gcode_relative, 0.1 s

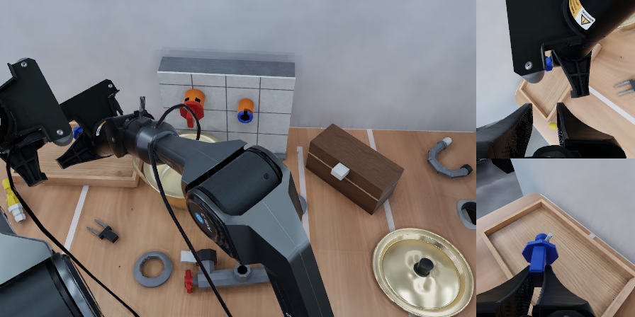R 387 274 110, 48 61 -64, 77 -64 -3, 10. L 284 295 235, 60 7 -79, -65 -53 -54, 25. Camera -133 -41 702, 64 4 -77, 6 -100 0

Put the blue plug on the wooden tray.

T1 G91 G1 X1.1 Y5.4 Z-16.4 A-1.1 B0.6 C0.7 S0.0
T2 G91 G1 X0.0 Y0.0 Z0.0 A0.0 B0.0 C0.0 S25.8
